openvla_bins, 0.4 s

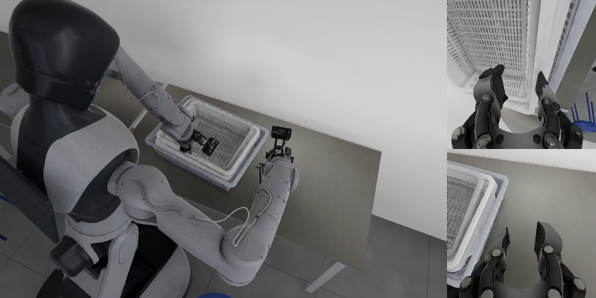R 215 12 1171, 16 -32 93, 98 17 -11, 39. L -129 -10 1273, 13 33 94, -50 84 -22, 44. Camera 1215, 0 -57 -82

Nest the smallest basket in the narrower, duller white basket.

128 128 128 128 128 128 81 123 100 68 128 127 128 115
